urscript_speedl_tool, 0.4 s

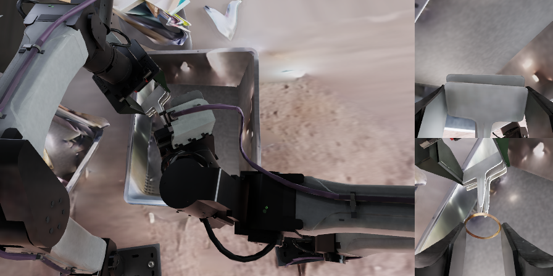R -59 488 209, -43 25 87, 90 6 43, 31. L -115 554 312, 31 93 18, 74 -36 57, 63. Camera 720, 0 93 37, 100 0 0

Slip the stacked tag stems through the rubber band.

speedl(in_tool([0.003, -0.002, 0.001, 0.01, 0.01, 0.01]), a=5) # right
rq_move(185) # right
speedl(in_tool([0.010, -0.001, -0.016, -0.03, -0.05, -0.08]), a=5) # left
rq_move(190) # left
